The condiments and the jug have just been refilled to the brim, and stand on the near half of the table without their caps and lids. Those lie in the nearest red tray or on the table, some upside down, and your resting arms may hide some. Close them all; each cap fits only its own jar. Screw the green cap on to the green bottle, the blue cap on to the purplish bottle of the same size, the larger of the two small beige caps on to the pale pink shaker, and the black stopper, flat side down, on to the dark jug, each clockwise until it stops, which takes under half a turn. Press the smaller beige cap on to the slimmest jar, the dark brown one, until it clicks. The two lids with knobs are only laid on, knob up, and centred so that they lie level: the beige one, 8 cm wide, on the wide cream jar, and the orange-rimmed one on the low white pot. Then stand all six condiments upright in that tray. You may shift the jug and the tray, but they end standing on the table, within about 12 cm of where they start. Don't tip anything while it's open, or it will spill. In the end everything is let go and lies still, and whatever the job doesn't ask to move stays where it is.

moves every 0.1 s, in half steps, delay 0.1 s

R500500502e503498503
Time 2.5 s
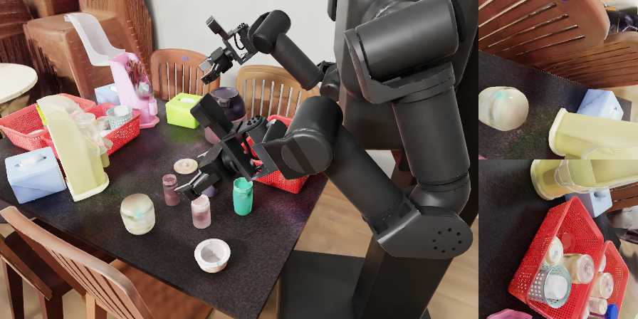C534 R464608526420559486483500599107e576604506 L469609391423558527531497595107e580603357

R504504507504496499500e508496517
R510506516509492496500e519490536
R518512522513490493500e527482553
R521512528517486492500e535474568
R526514533518484489500e540462579
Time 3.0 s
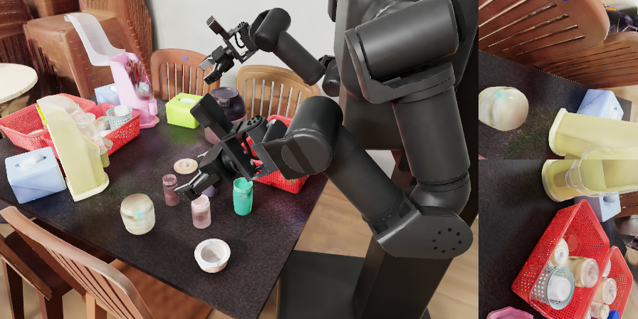C534 R466609529423562484475493597107e580600516 L469609391423558527531497595107e580603357

R529512534520482489500e540450589
R530510532519478487500e540436595
R534508529519476485500e536422598
R535506526520474483500e530408598
R535504518518474481500e520396592
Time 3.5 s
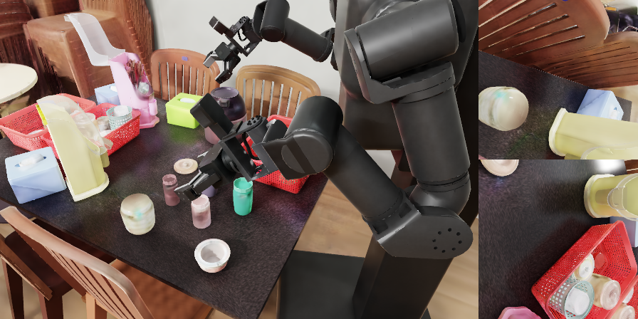C534 R472610534433572480456484588107e588586536 L469609391423558527531497595107e580603357

R534500512516474480500e509386586
R532498505516474480500e496380577
R528496497513474478500e483376566
R528496487511474477500e472376552
R524494482509478479500e462380540
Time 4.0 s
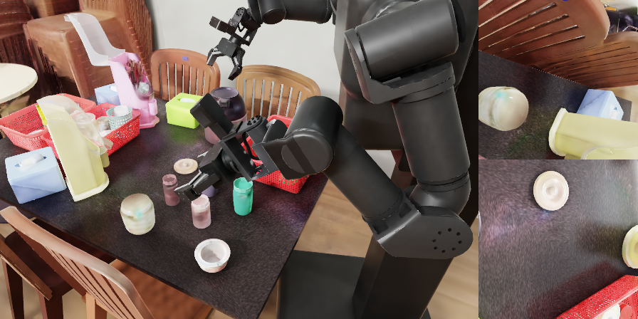C534 R480609533455586474431485571107e587554556 L469609391423558527531497595107e580603357

R521496474507480480500e455386527
R520500471507480480500e447396517
R517500469505484480500e444408507
R515502468504486483500e446422499
R511502469503488487500e452434495
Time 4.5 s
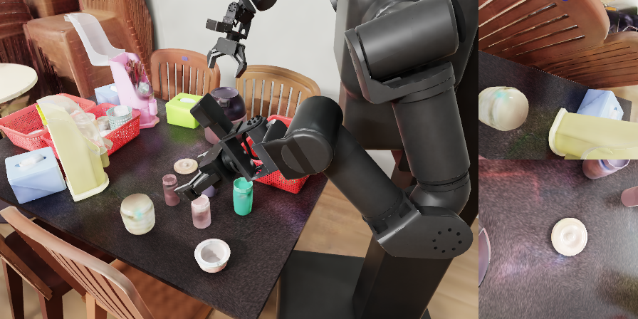C534 R485609524475593472419496559107e575529561 L469609391423558527531497595107e580603357

R508502475503492489500e459448493
R506502482502494491500e468464494
R503502489501496494500e480480495
Re493492498
hold
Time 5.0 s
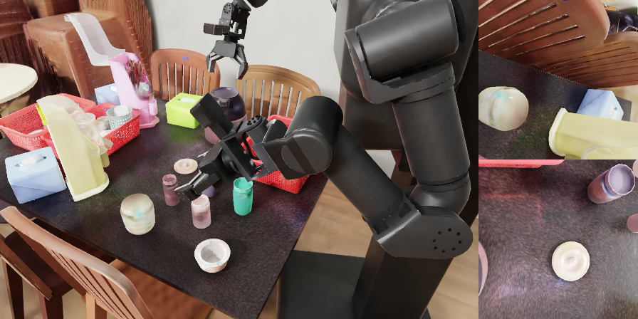C534 R486609520482594472416500555107e568520560 L469609391423558527531497595107e580603357

hold
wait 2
L501502498e501498496
L502506493498502499500e502494483
L506516482493502498500e504488466
L509522471489504497500e508480449
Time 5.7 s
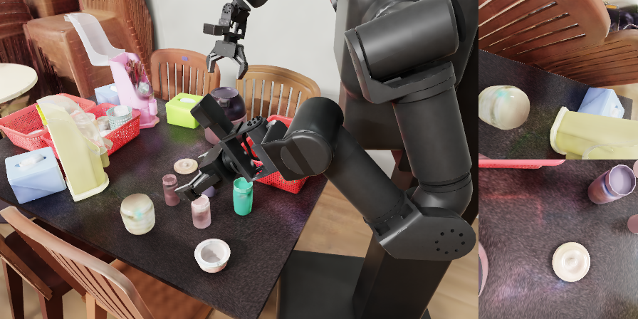C534 R486609520482594472416501555107e568520560 L469610390424559527532498595107e581601352

L514528464486506495500e510470432
L514528455486506493500e507460418
L517530451484508492500e503450411
L515526445484508492500e499438403
L515520445485508491500e492426401
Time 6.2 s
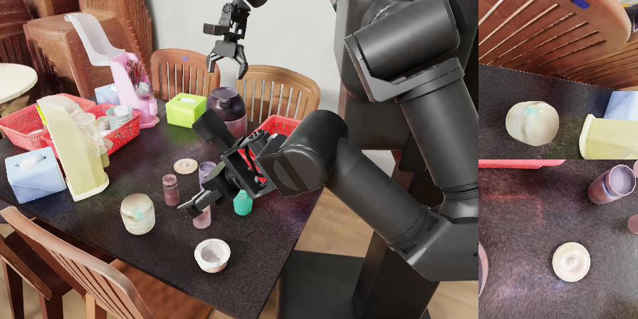C534 R486609520482594472416501555107e568520560 L473617380429566525539507592107e580590333

L513514443483506490500e482416401
L510508446485506489500e469408405
L501498454487506489500e458398411
L497494462487506489500e442394422
L489486474489506488500e431392435
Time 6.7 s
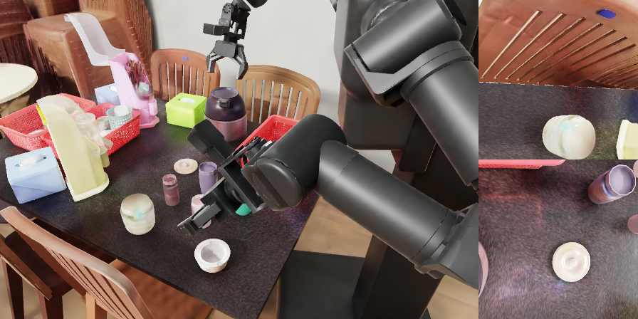C534 R486609520482594472416501555107e568520560 L475617370437575522546512588107e571567310

L487484489491504488500e418396450
L480480503493502487500e407400465
L480480519495502487500e401408481
L477480532495502487500e396418496
L481484548497502486500e393428510
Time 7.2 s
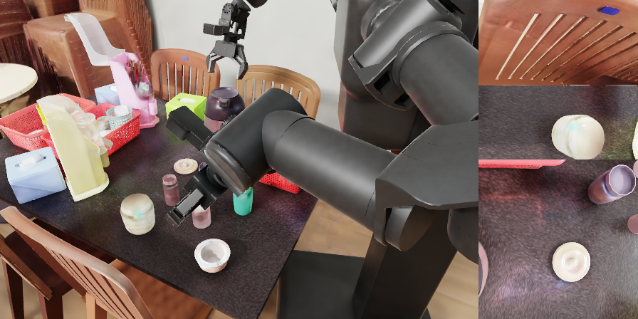C534 R486609520482594472416501555107e568520560 L471612373448583520549510587107e549544302

L483488558499500486500e394440522
L491494566501500485500e398454531
L496498569499500486500e406464537
L500500568499500486500e413474542
L504500567501500485500e426482543
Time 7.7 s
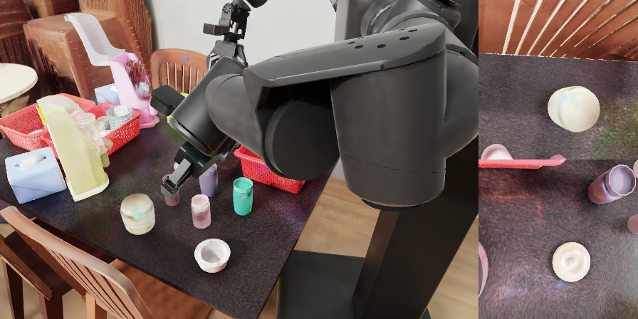C534 R486609520482594472416501555107e568520560 L469610388458589519549504587107e526532308

L508502558499498488500e440490539
L509502547500498490500e453494534
L509504537500500492500e467498525
L503502522e479500515
L502502508e491500506
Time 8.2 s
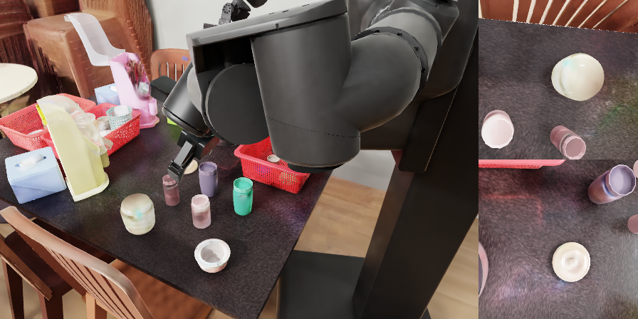C534 R486609520482594472416501555107e568520560 L471611400467592519548500588107e513529316

L500500502
hold
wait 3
R524512496504494499500 L503504528505508503500
R547522491506486501500 L508508558512516505500
R560530483506484499495 L515512570514518507491
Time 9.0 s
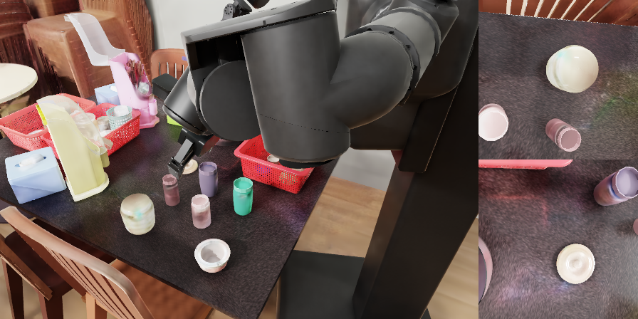C534 R491611520484595474414499550107e571524560 L471611407466591524553497585107e510529318

R559528481504484499495 L515512570514518507491
R559528481506482499500 L516512572514520505493
R534516477500490500500 L510508543507512502500
R536516481500490500500e539552491 L508508541507510504494
R549522488506486501500 L506508560512514507494
